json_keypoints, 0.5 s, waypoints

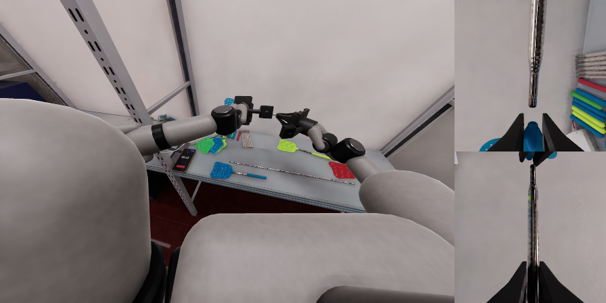R 534 -150 255, 77 63 -6, 9 -2 100, 9. L 572 -25 253, 79 -38 -48, -49 7 -87, 14. Base. Camera 64 62 530, 70 1 -72, 0 -100 -1
{"right": {"points": [441.3, -225.9, 262.2, 532.7, -149.8, 240.6, 535.4, -150.4, 269.2]}, "left": {"points": [476.8, 20.5, 311.1, 563.7, -23.4, 238.9, 580.2, -25.8, 268.0]}, "base": [0.0, 0.0, 0.000]}

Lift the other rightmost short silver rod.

{"right": {"points": [441.6, -226.0, 263.5, 532.9, -149.9, 244.4, 535.1, -150.2, 264.3]}, "left": {"points": [470.1, 7.5, 316.9, 560.5, -34.9, 249.6, 570.4, -36.5, 266.9]}, "base": [0.1, 0.0, 0.001]}
